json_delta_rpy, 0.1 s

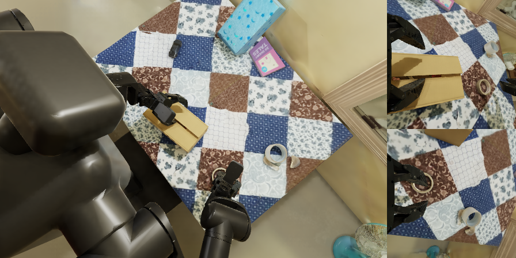R 271 -301 110, 42 1 -91, 34 -93 15, 41. L 271 40 124, 38 -39 -84, -92 -21 -32, 77. Camera 159 -190 1087, 12 15 -98, 79 -61 0

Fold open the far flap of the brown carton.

{"right": {"position": {"x": -0.1, "y": 11.9, "z": 16.5}, "rotation": {"roll": -2.4, "pitch": -1.8, "yaw": -1.5}, "grip": 0.81}, "left": {"position": {"x": 3.1, "y": 0.8, "z": 3.2}, "grip": 0.80}}
